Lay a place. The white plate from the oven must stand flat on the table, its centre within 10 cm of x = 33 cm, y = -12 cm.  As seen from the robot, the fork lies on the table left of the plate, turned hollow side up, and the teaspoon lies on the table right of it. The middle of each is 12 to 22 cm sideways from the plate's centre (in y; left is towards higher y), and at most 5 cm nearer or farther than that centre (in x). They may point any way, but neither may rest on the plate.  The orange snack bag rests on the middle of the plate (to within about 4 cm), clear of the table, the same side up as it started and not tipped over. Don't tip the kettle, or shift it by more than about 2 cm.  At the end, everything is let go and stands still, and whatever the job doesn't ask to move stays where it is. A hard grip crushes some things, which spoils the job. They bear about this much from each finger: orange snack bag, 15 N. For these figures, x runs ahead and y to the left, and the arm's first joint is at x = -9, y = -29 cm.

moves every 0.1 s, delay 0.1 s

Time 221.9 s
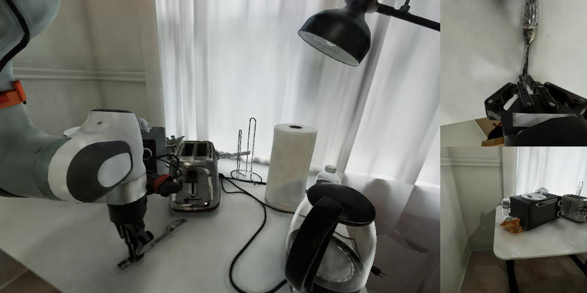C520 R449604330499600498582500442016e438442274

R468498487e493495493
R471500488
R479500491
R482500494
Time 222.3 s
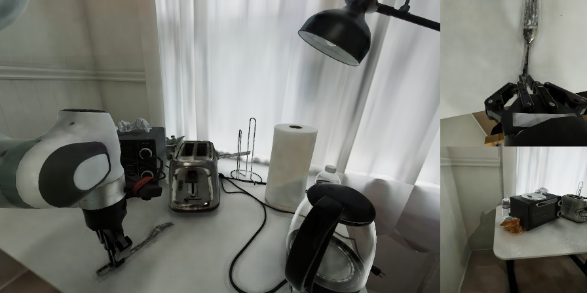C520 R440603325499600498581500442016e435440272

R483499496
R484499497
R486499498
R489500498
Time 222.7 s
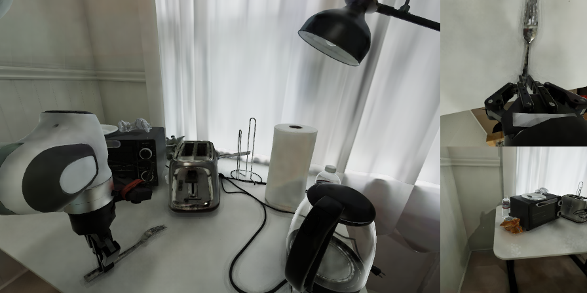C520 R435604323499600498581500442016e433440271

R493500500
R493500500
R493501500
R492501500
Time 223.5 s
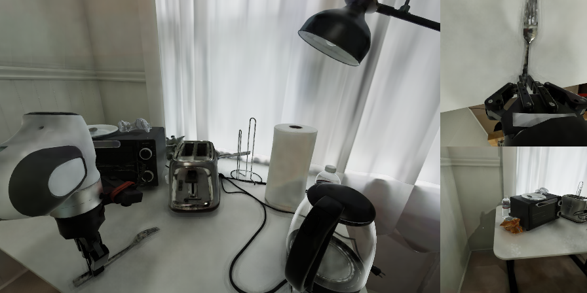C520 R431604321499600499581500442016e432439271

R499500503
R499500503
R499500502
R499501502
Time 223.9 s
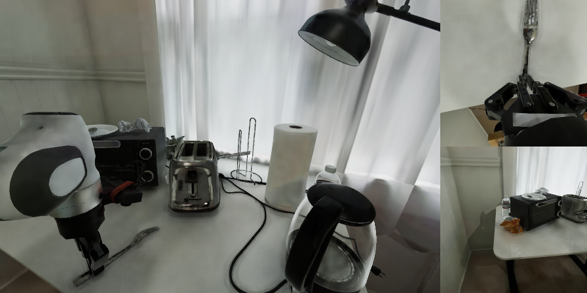C520 R431604321500600499581500442016e432439271

hold
hold
hold
hold
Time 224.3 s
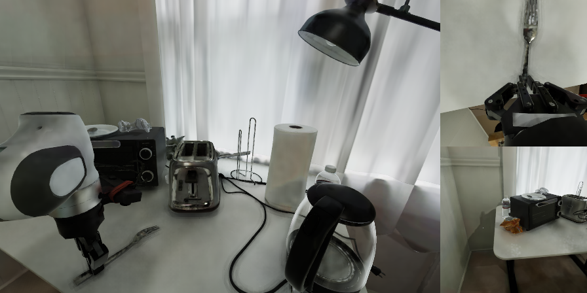C520 R431604322500600500581500441016e432439271

R500501500500500500527
R500501500500500500527
R500501500500500500527
R500501500500500500518
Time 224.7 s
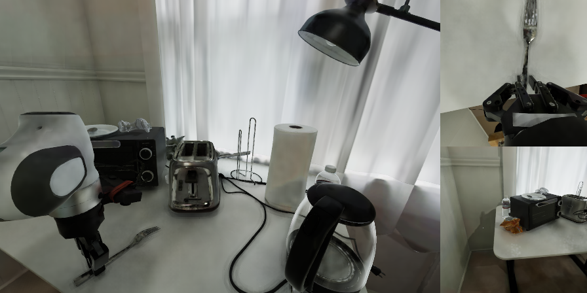C520 R431604322500600500581500441029e432439271

R500501500500500500510
hold
hold
hold
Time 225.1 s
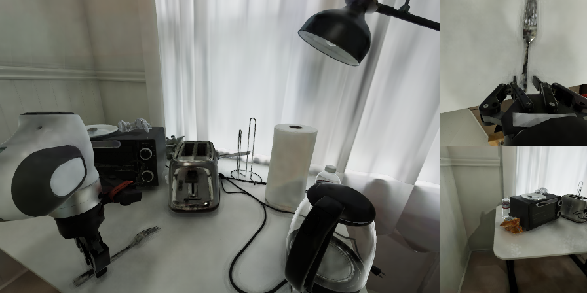C520 R431604322500600500581500441043e432439271

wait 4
R505495507
R510490513500501500500
R515487521500502500500
R521486524
R524489527
R525492528
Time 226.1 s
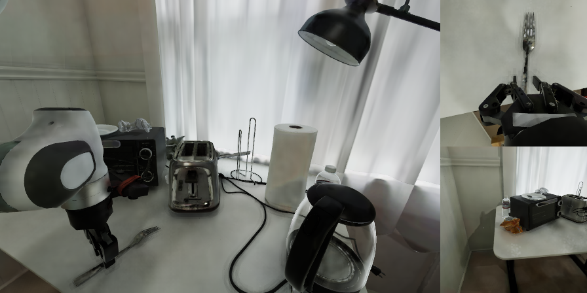C520 R434602327500600502580501440043e433440271

R524495528
R522499527497500501500
R515502521497500502500
R512504518497499502500
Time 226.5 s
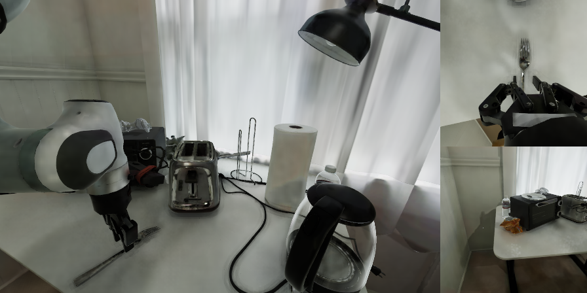C520 R442600335501600502579500439043e435440272

R510504516497499502500
R509503515497499502500
R509502513497499502500
R507501511497499502500
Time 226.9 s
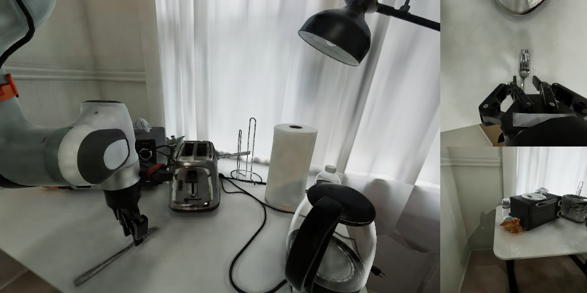C520 R445601340501600502579500439043e437442275

R504504507497499502500
R502506504498500502500
R500508501498500502500
R500508501
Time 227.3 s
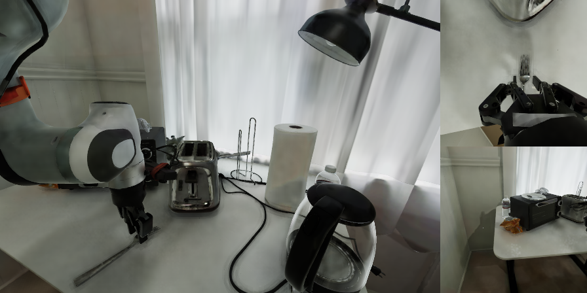C520 R446602342501600501580500439043e438443277

R501508502
R501505503
R501503503
R501501504e507502501
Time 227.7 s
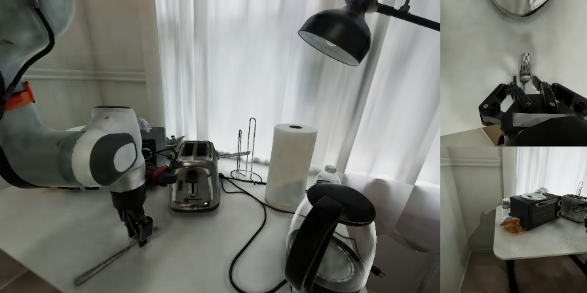C520 R446604341501600500579499439043e438444278

R501500504e506502500
R501500504
R501500503
R500500503
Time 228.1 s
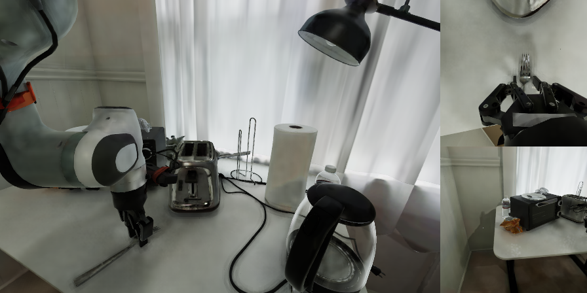C520 R446604342500600500579500439043e439445278

hold
hold
hold
hold
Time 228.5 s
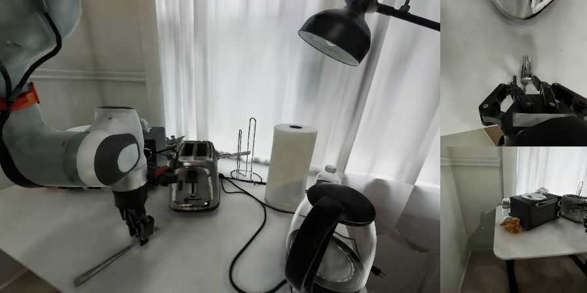C520 R446604343500600501579501439043e440445278

R501500498
R501500498
hold
hold
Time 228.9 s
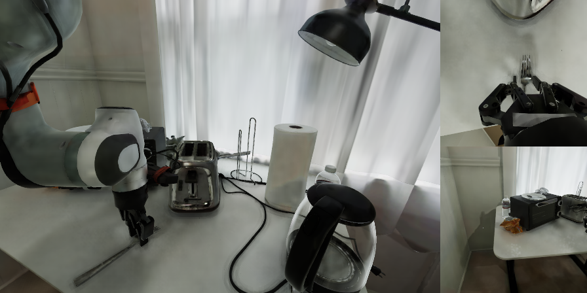C520 R446604342500600500579500439043e440445278

hold
hold
R500499500500499500460
R500499500500499500460
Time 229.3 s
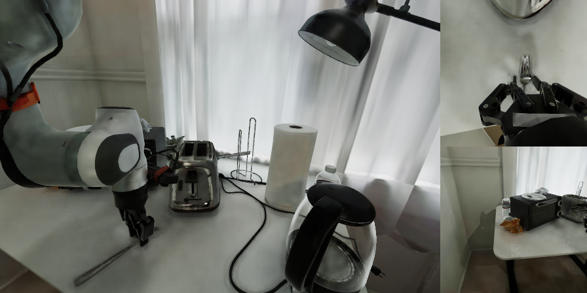C520 R446604342500600500579500439042e440445278

R500499500500499500460
R500499500500499500469
R500499500500500500474
R500499500500500500474
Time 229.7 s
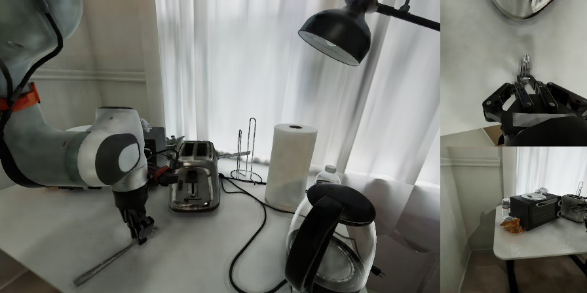C520 R446604342500600500580500440026e440445278

R500499500500500500474
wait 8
R499476500
R498452501
R487435510503501497490
R476427517507502494490
R460434524511503491490
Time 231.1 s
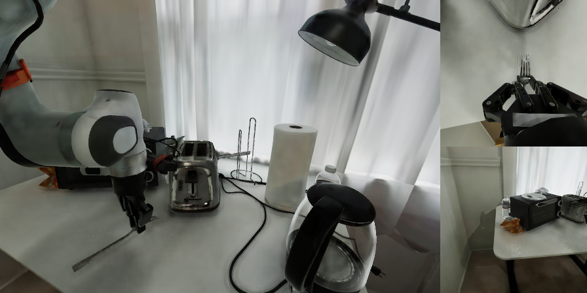C520 R445593346501600501580500440026e437440271

R448444526513504490490
R443453527514505489490
R443458529514505489490
R451466528513505490490
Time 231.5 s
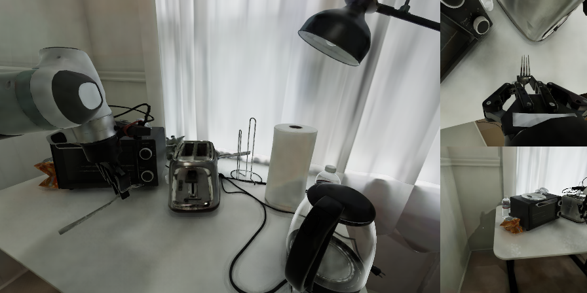C520 R431576356511598513579499439026e427435261

R457471528512505491490
R462476529512505492490
R472484523509505495490
R477489520512504492490
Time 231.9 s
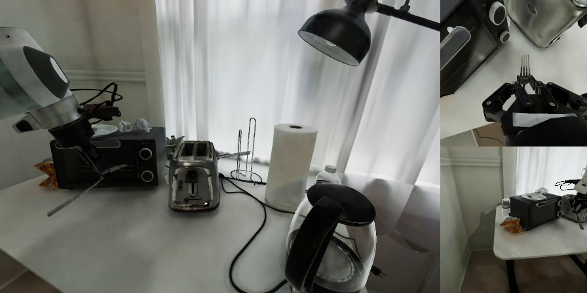C520 R419567363522594525578498437026e422434258

R480493517516504489490
R480497516519503486490
R477499515520503486490
R476501515521502486490
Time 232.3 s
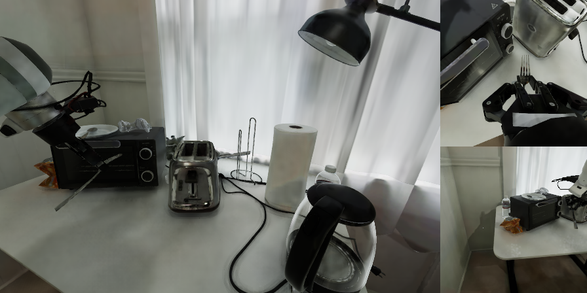C520 R416563367537585538576496435026e421434258

R475501516521502487490
R475503516521501487490
R475505515521501487490
R475507515520501487490
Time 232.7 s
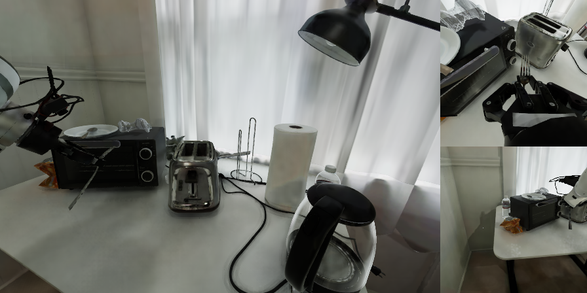C520 R412560371552566554574495433026e418435262

R474510514520501487490
R474512513520500487490
R475515513520500486490
R476517512519500486490
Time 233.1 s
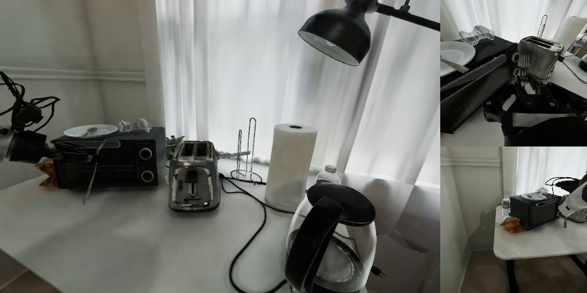C520 R408558374563542565573496432026e415439271

R476518512519500486490
R476520512519499486490
R478520513519499486490
R479521512519499485490
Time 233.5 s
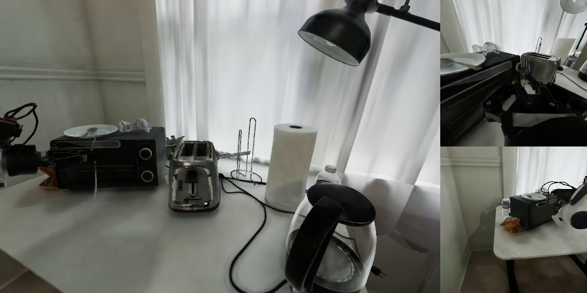C520 R404556377569515571572497430026e410448285

R480521512519499484490
R480521510520499484490
R480522508520499484490
R477526501515499488490
